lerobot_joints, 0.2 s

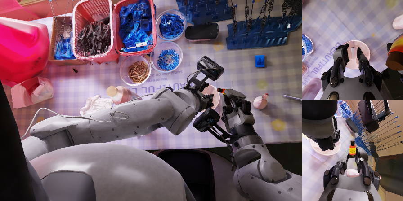R joints -110 -28 48 -122 -104 39 14, 296 -196 103, 91 28 -31, 42 -61 67, 18. L joints 52 -88 -13 -90 63 38 -66, 308 -130 40, 36 -28 -89, -62 -79 0, 22. Camera 136 -181 861, 18 27 -95, 4 -96 -26
{"right_j1.pos": -110.3, "right_j2.pos": -27.6, "right_j3.pos": 48.5, "right_j4.pos": -121.9, "right_j5.pos": -104.0, "right_j6.pos": 38.6, "right_j7.pos": 14.5, "right_grip.pos": 15, "left_j1.pos": 52.0, "left_j2.pos": -88.0, "left_j3.pos": -13.4, "left_j4.pos": -89.6, "left_j5.pos": 63.4, "left_j6.pos": 37.7, "left_j7.pos": -66.2, "left_grip.pos": 18}

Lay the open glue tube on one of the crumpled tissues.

{"right_j1.pos": -111.5, "right_j2.pos": -23.3, "right_j3.pos": 49.2, "right_j4.pos": -125.1, "right_j5.pos": -101.5, "right_j6.pos": 36.5, "right_j7.pos": 15.1, "right_grip.pos": 0, "left_j1.pos": 52.0, "left_j2.pos": -84.2, "left_j3.pos": -13.9, "left_j4.pos": -97.3, "left_j5.pos": 63.8, "left_j6.pos": 38.7, "left_j7.pos": -67.6, "left_grip.pos": 18}
